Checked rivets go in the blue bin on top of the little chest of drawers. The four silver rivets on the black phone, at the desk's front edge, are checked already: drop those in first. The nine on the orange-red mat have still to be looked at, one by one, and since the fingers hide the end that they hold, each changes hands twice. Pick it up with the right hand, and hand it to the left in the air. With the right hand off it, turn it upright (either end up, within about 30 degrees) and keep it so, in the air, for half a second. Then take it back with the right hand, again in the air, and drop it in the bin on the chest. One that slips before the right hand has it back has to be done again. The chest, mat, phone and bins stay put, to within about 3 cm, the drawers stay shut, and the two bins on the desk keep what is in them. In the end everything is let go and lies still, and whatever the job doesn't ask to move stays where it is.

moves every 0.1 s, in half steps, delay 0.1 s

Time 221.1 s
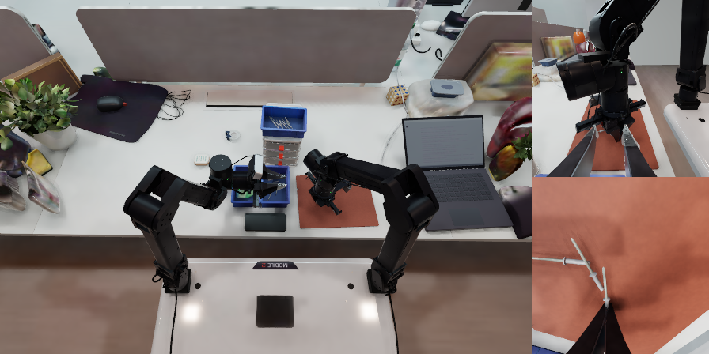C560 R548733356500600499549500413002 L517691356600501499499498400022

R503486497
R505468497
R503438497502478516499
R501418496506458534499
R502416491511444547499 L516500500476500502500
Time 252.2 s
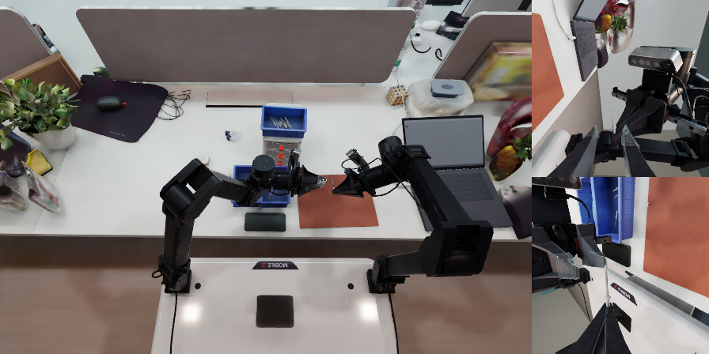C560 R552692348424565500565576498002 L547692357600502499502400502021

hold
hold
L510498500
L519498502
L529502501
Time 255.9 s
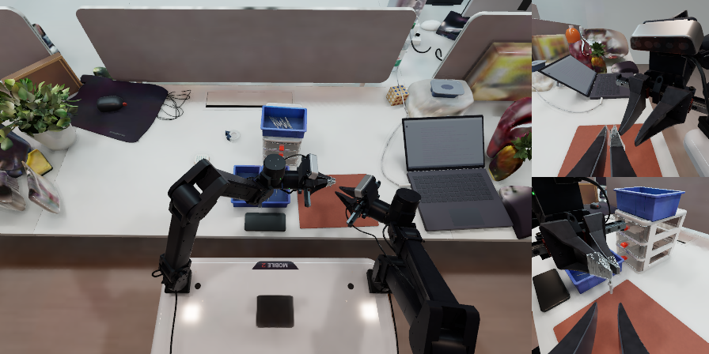C560 R557698353425524562564501577021 L554692357600502499499499400001

R491502506
R483506514
R476506522
R474504529
R481500523
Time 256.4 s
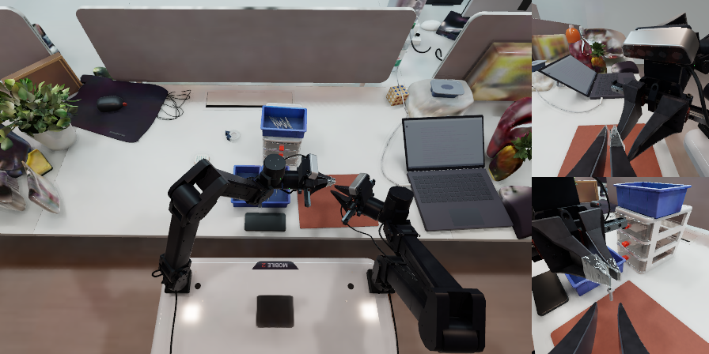C560 R553700355425525561563502577021 L554692357600502499499499400001

R488498517
R494494512504502499479
R497494507504500499479
R499494504502500500492
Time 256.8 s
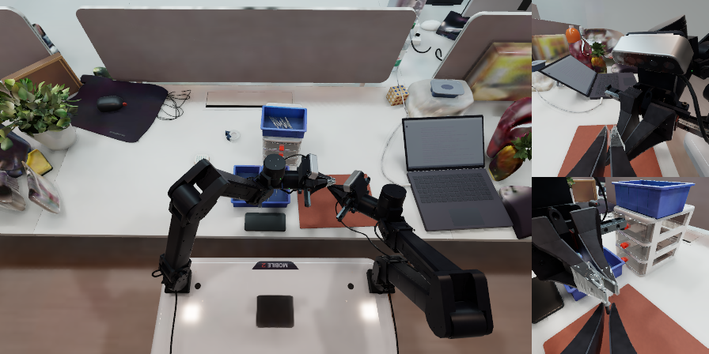C560 R551701358425525562564502577005 L554692357600502499499499400001

R499494502
R500494502 L500500500500500500522
R500494502 L500500500500500500522
L465500500500500500513
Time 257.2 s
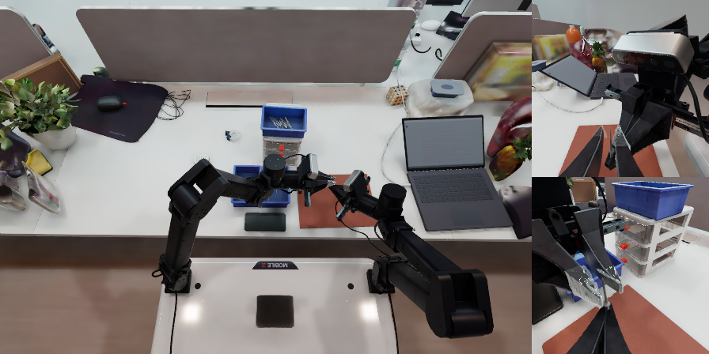C560 R551700358426525562564501577002 L554692357600502499499499400020

L430500500
R494486510497502497499 L389496501
R490472519497504495499 L367496500
R477448544489512486499 L372496497
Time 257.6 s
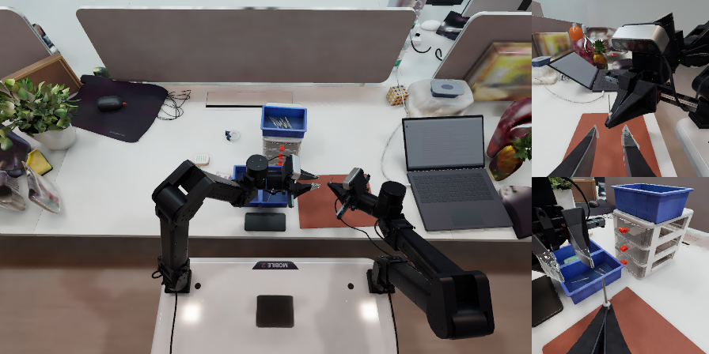C560 R550698359426526562564501577002 L539693357600503500500497400021

R468436565479520478499 L388498495
R462434583471526474499 L423498495
R461448589464530469499 L452500495
R458460594460532468499 L477500497
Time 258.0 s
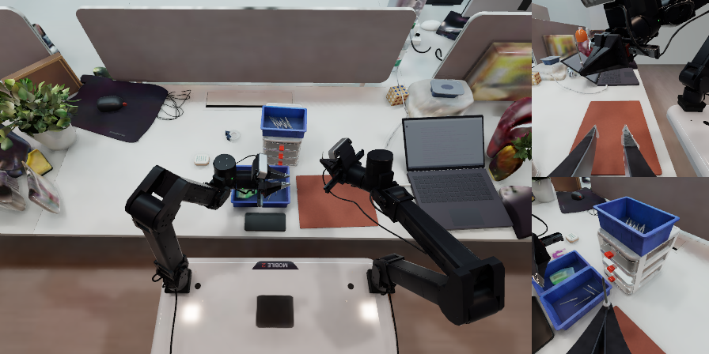C560 R541682376440546565573499568002 L518691357600502500500498400021

R457466596460534470499 L491502498
R455482599461532472499
R454492601462530476499
R458514592469522483499
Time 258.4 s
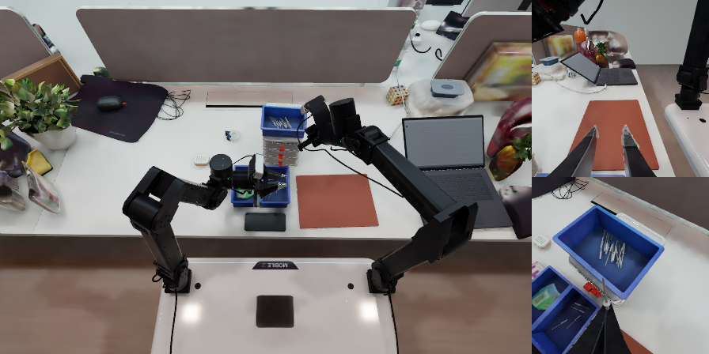C560 R531674395458566562583500556002 L517691357600501499499498400021

R463532578478516487499
R477534551488510493499
R488528527495506495499
R497508513
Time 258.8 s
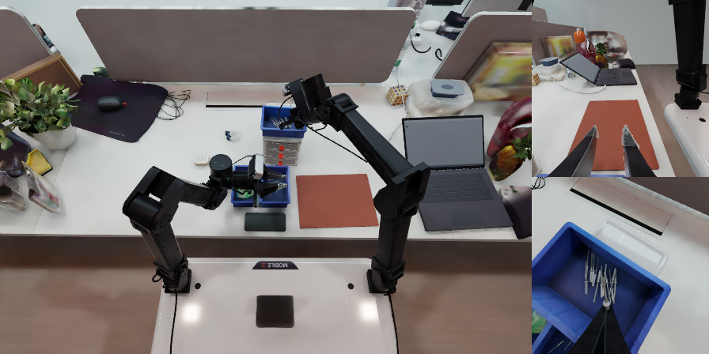C560 R523680409469576556587500549002 L517691356600501499499498400021

R499500506
hold
hold
hold
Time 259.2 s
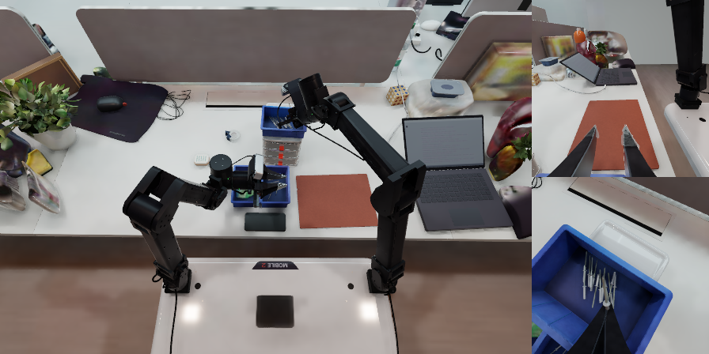C560 R523681410469577556588500548002 L517691356600501499499498400021

hold
hold
hold
hold
R502498500500500500525
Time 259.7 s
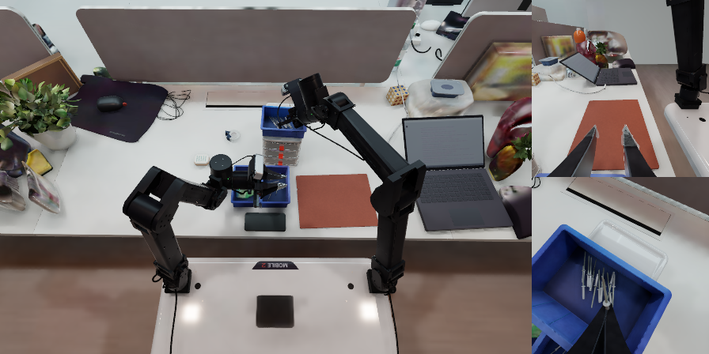C560 R523681410470577557588499548002 L517691356600501499499498400021

R502498500500500500525
R503488495500500500540
R504478493500500502529
R507456486500500502515
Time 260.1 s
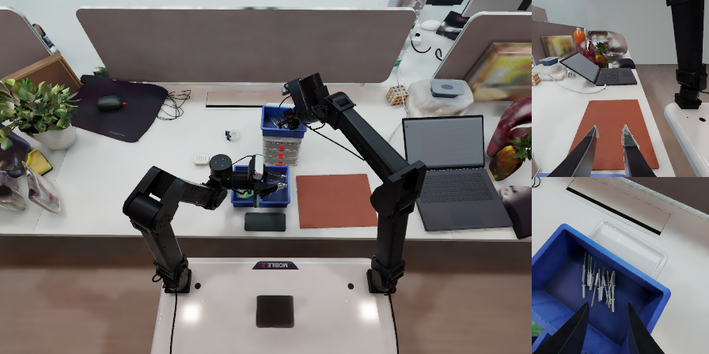C560 R523680410470577556588499548043 L517691356600501499499498400021

R510436481
R512428479
R513438474
R510460479
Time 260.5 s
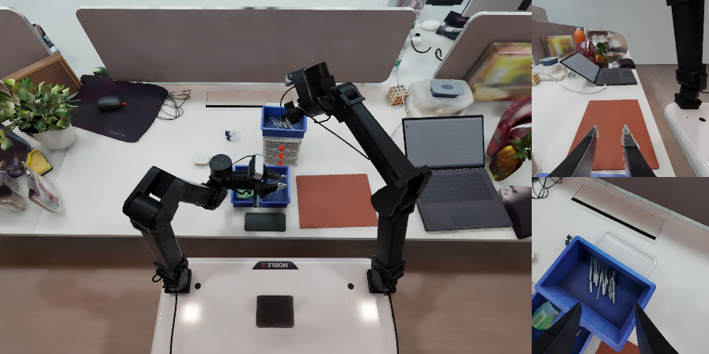C560 R525668407469576558588500547052 L517691356600501499499498400021

R505478487
R503494493
R499504496
R498506499
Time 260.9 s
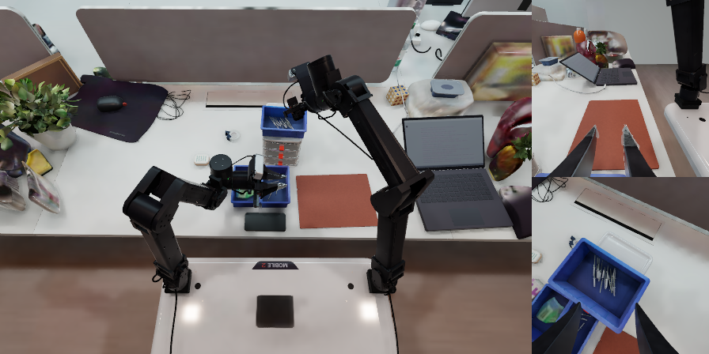C560 R526663405470576557588500547052 L517691356600501499499498400021

R498504499
hold
hold
hold
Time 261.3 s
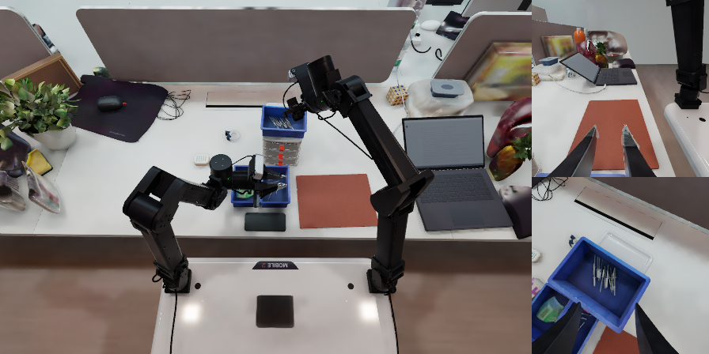C560 R526663405470576557588500547052 L517691356600501499499498400021

hold
hold
hold
hold
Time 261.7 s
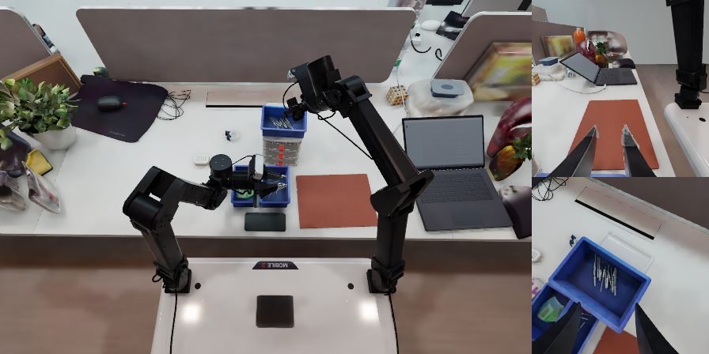C560 R526663405469576557588500548052 L517692356600501499499498400021

hold
hold
hold
hold
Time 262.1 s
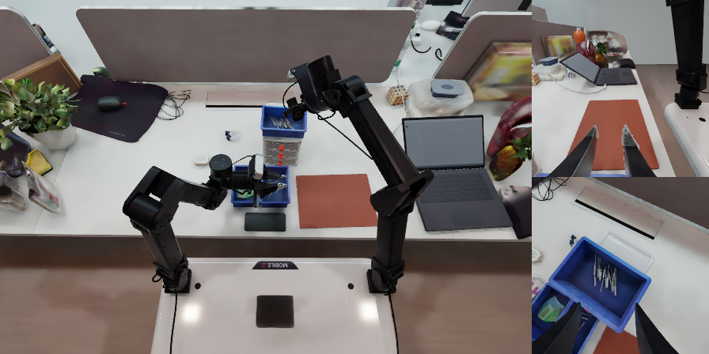C560 R526663405469576557588500548052 L517692356600501499499498400021

done
